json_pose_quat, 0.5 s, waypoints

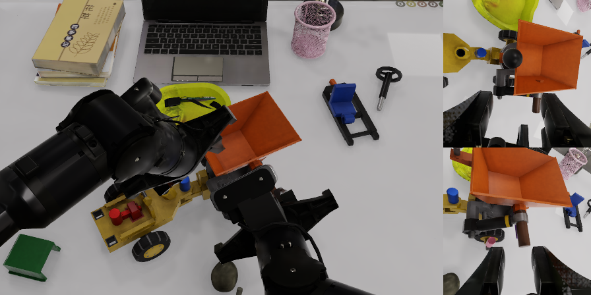R 291 -105 166, 78 1 -62, 30 -88 36, 25. L 332 -8 220, 44 -29 -85, 39 -79 47, 46. Camera 6 -37 726, 56 -1 -83, -1 -100 0
{"right": {"position": [0.291, -0.105, 0.166], "rotation": [0.101, 0.873, 0.222, 0.422], "gripper": 0.025}, "left": {"position": [0.332, -0.008, 0.220], "rotation": [0.206, 0.929, 0.248, 0.181], "gripper": 0.046}}

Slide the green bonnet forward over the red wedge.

{"right": {"rotation": [0.103, 0.873, 0.223, 0.422], "gripper": 0.024}, "left": {"position": [0.333, 0.032, 0.235], "rotation": [0.153, 0.959, 0.132, 0.197], "gripper": 0.080}}
